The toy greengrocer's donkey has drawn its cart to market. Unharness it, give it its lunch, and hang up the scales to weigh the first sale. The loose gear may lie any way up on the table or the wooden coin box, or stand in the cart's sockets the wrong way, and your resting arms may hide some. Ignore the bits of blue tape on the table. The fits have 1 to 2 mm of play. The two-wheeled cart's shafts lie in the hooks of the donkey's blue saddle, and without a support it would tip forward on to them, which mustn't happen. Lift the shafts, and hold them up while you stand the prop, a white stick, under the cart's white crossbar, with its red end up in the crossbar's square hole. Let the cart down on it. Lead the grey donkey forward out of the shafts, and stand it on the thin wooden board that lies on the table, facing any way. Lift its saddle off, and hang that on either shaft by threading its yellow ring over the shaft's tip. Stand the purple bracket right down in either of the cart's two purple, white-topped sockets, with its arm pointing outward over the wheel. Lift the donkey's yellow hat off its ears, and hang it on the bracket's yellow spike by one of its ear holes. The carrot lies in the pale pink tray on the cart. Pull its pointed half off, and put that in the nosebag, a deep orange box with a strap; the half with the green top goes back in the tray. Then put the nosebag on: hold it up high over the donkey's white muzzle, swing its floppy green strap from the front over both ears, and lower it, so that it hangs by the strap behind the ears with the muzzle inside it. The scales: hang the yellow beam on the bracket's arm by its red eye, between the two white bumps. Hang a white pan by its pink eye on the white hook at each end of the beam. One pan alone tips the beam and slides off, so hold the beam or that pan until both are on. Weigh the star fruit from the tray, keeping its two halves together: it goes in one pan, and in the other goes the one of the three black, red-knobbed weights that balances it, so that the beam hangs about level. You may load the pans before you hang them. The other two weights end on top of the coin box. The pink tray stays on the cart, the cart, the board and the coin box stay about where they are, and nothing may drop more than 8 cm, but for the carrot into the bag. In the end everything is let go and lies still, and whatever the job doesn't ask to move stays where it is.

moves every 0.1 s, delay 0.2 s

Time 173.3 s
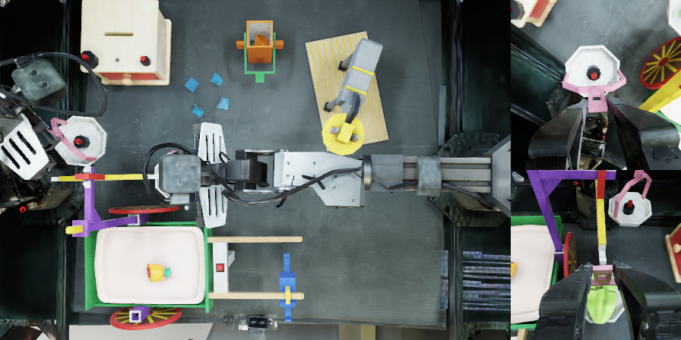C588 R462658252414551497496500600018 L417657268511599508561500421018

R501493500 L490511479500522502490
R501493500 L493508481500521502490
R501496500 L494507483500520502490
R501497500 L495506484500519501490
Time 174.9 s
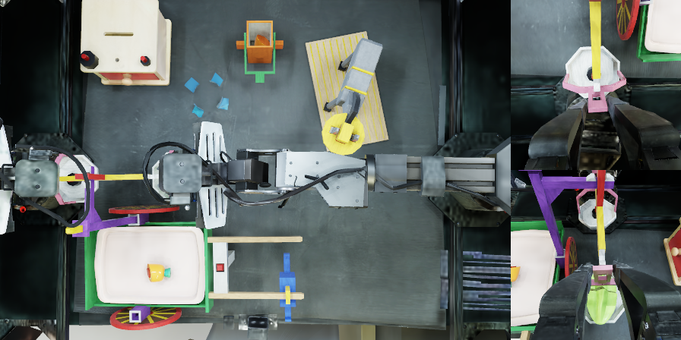C588 R462656252413550497497501600018 L411662251515599500503499400018

L501502499
hold
hold
hold
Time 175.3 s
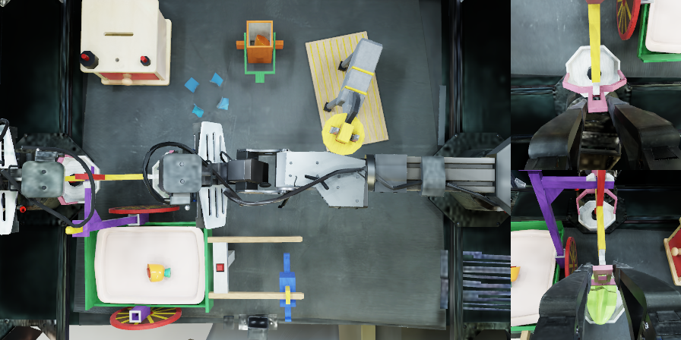C588 R462656252413550497497501600018 L412663251514599500503499400018

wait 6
R500500501 L500499500
R499501501
R499502501499500500490 L499498500
R498501502 L499498501
R498502502
R498501502
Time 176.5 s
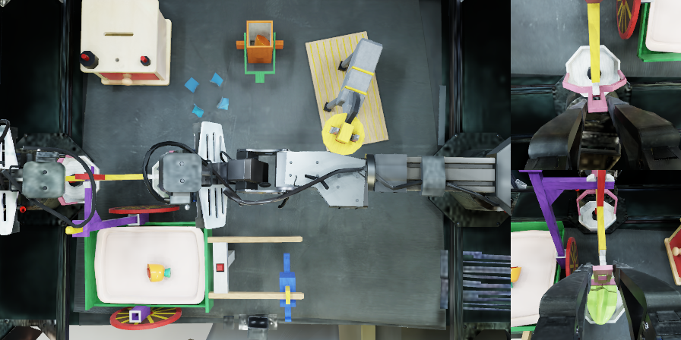C588 R462656252413549496497502600018 L412663251513599500503500400018

R497503501 L503497500
R495503501 L504498500
R494504501 L506497500
R494504501 L507497500
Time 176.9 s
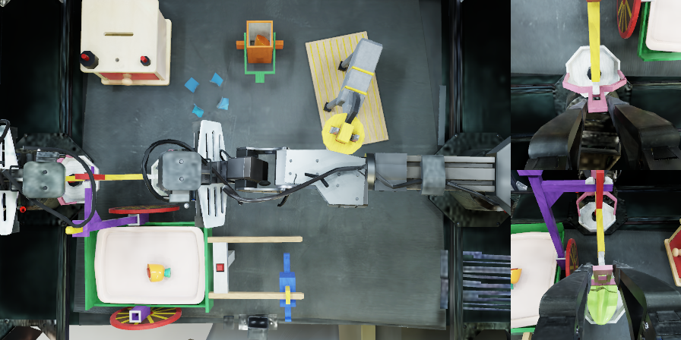C588 R461655252413549496497502600018 L412663251512599500503500400018

R494505500 L508497501
R494505500 L508496501
R496505500 L506497501
R497505500 L504497501
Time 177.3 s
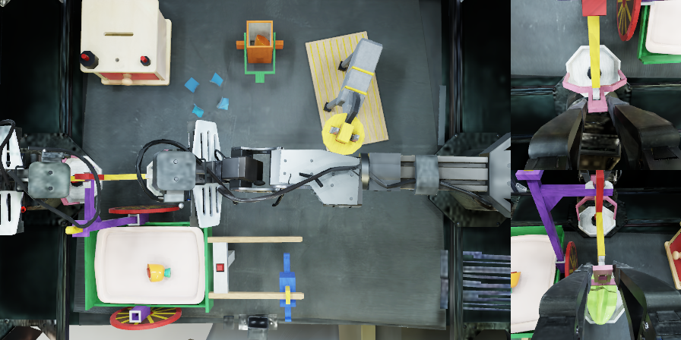C588 R459655252413549496497501600018 L414663251512599500503500400018

R499505500 L503497500
R499505500 L502497500
R499505500 L502497500
R499505500 L502497500
R500503500
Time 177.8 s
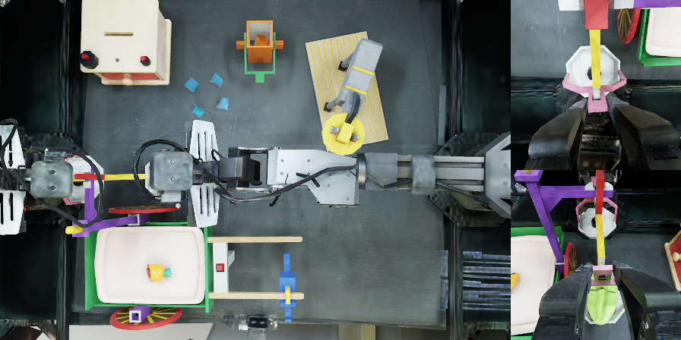C588 R459656252413549496497501600018 L414663251513599500503500400018

R500502500
hold
hold
hold
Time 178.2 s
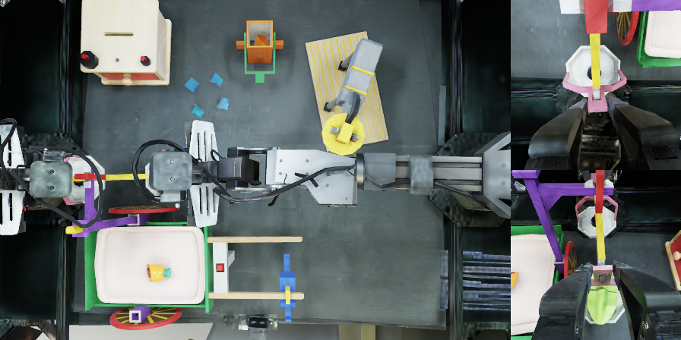C588 R459656252413549496497501600018 L415662251513599500503499400018

hold
hold
hold
hold
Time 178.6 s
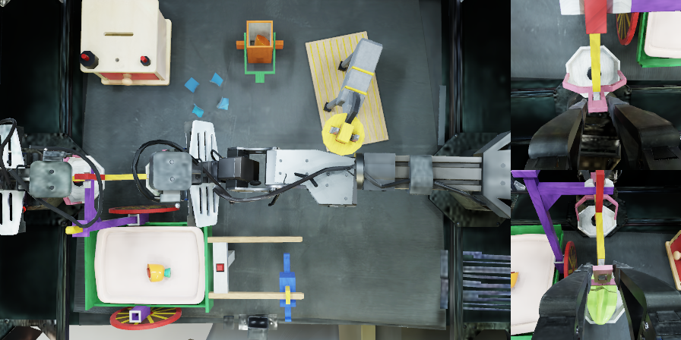C588 R459656252413549496497501600018 L415662251513599500503499400018

hold
R498500500 L502500500
R496501500499500499490 L504500500
R494501500 L506500500
R494501500 L507500500
R495501501 L505500500
R498500501 L502499500
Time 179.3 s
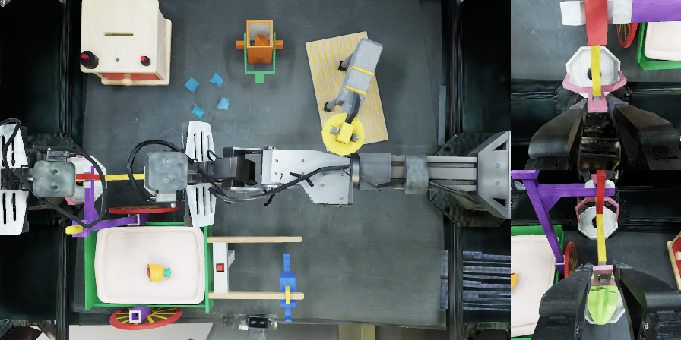C588 R457657252413550496497502600018 L416662251513599500503499400018

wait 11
R499503500 L500499500
R498506500 L500498500
R497509500 L500497500
R497511500 L499496500
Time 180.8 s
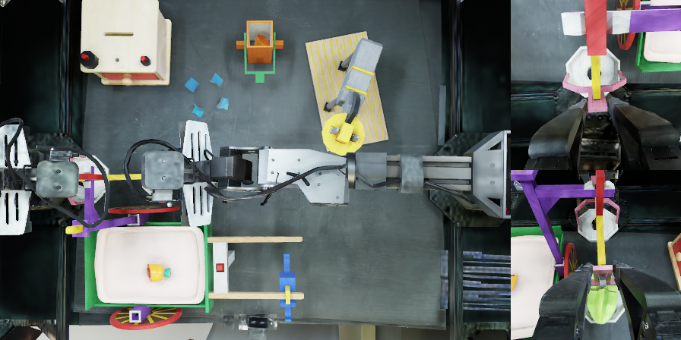C588 R456657252414550496497502600018 L417662251513599500503499400018

R498510500 L499498501
R500508500
R501506500
R502506500
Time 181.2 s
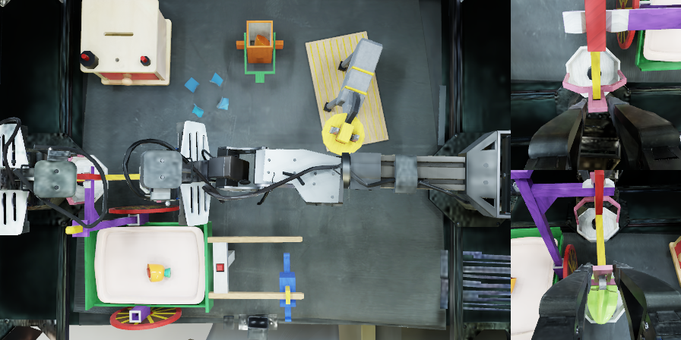C588 R455659252413549496497503600018 L417661251513599500503499400018

R502505500501499499514 L500500500500500500514
R502506500
R502505500501500499496 L500500500500500500496
R501505500501500499487 L500500500500500500488
